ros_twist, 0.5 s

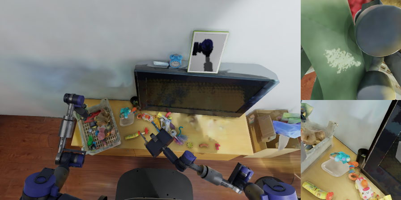R 427 67 332, 74 63 -24, 67 -70 25, 90. L 575 556 185, 9 3 -100, -59 -80 -8, 67. Camera 56 34 1436, 47 2 -88, 4 -100 0

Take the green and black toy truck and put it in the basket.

right_twist: {linear: {x: 0.000, y: 0.000, z: 0.000}, angular: {x: 0.00, y: 0.00, z: 0.00}}
right_gripper: {position: 0.090}
left_twist: {linear: {x: 0.004, y: -0.006, z: -0.164}, angular: {x: 0.00, y: 0.00, z: 0.00}}
left_gripper: {position: 0.060}
